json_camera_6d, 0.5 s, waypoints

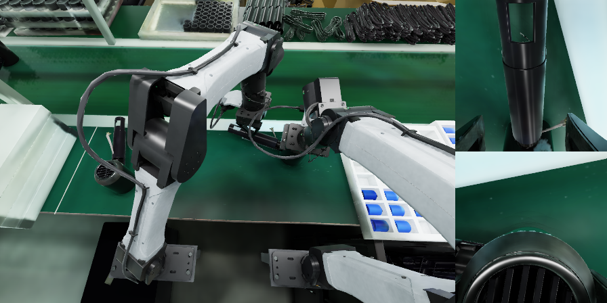R 206 -24 538, 10 7 99, 98 18 -11, 73. L 81 -77 551, 15 53 83, 39 -81 44, 57. Camera 549, -1 -46 -89
{"right": {"position": [0.206, -0.024, 0.538], "rotation": [0.189, -0.981, 0.052, 0.977, 0.183, -0.111], "gripper": 0.073}, "left": {"position": [0.081, -0.077, 0.551], "rotation": [-0.908, -0.259, 0.329, 0.391, -0.806, 0.444], "gripper": 0.057}}

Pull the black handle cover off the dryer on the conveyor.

{"right": {"position": [0.204, 0.003, 0.550], "rotation": [0.193, -0.971, 0.143, 0.977, 0.177, -0.119], "gripper": 0.031}, "left": {"position": [0.084, -0.070, 0.560], "rotation": [-0.908, -0.258, 0.330, 0.391, -0.805, 0.447], "gripper": 0.056}}
